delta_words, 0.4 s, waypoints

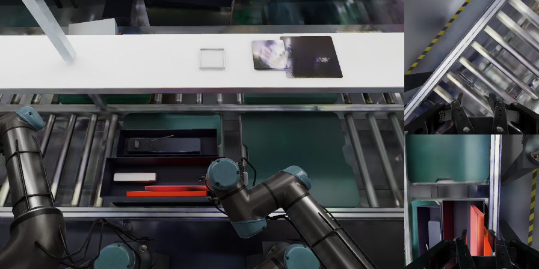R 22 895 253, -6 98 19, 0 19 -98, 44. L -678 886 360, 0 100 0, -64 0 77, 54. Camera 1153, -2 89 45, 100 2 0

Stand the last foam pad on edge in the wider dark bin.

R up 18 near 2 tipaway 0 open 43 L left 1 tipaway 0
